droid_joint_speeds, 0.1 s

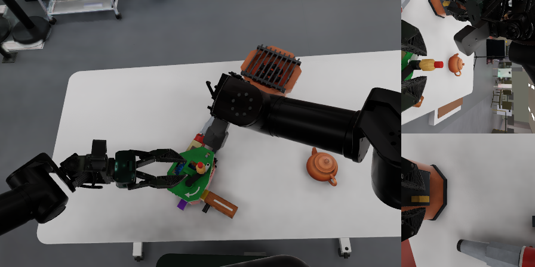R joints -82 -12 105 -69 34 10 71, 607 -64 84, 43 -25 -86, 50 87 -1, 27. L joints -67 66 -109 -93 59 -32 -40, 387 109 147, 10 -96 -25, -99 -10 0, 34. Camera 155 -3 854, 42 9 -90, 3 -100 -9

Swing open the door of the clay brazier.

[0.03, 0.03, 0.01, 0.10, 0.00, -0.05, -0.06, 0.71, 0.00, 0.00, 0.00, 0.00, 0.00, 0.00, 0.00, 0.64]
